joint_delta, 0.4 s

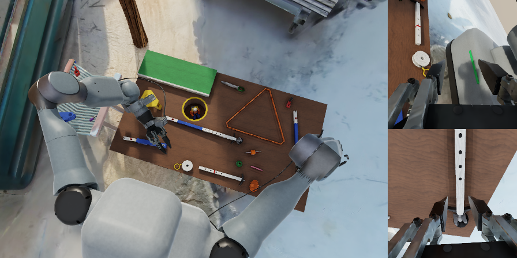R joints -141 -64 13 69 129 -23 -33, 381 -526 207, -19 -5 -98, 27 -96 0, 33. L joints 150 52 -61 -82 -89 -4 71, 275 88 331, -55 -74 -39, -70 15 70, 50. Camera 115 -83 1541, 23 7 -97, 30 -95 0

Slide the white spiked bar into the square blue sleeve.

R551492497616444616534501 L486490509481519495465491
